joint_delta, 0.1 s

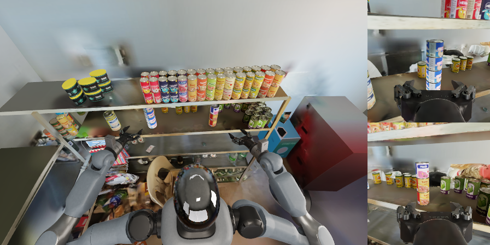R joints -85 27 71 129 79 -39 1, 498 -303 114, 90 35 -26, 35 -94 -2, 83. L joints 131 -10 -116 -120 -95 29 -1, 538 334 156, 90 -33 -28, -34 -94 0, 93. Camera -127 27 923, 67 0 -74, -4 -100 -3

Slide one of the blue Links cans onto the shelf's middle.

R566318390469638608623501 L491595499546468467447499
